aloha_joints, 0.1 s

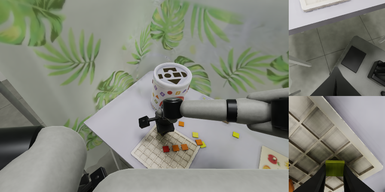R joints -44 25 -79 -99 -14 60 -53, 414 -27 20, -1 0 -100, 99 11 -1, 25. L joints 15 105 -57 -133 13 -17 8, 185 189 26, 38 -60 -71, -84 -54 0, 0. Torso joints 640. Base. Camera 66 58 619, 69 0 -72, 0 -100 0
[0.259, 1.829, -0.995, -2.320, 0.235, -0.300, 0.136, 0.00, -0.769, 0.431, -1.380, -1.724, -0.236, 1.045, -0.925, 0.27, 0.640, 0.000, 0.000, 0.000]

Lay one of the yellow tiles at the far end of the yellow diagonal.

[0.259, 1.829, -0.995, -2.320, 0.235, -0.300, 0.136, 0.00, -0.769, 0.431, -1.380, -1.724, -0.236, 1.045, -0.925, 0.39, 0.640, 0.000, 0.000, 0.000]
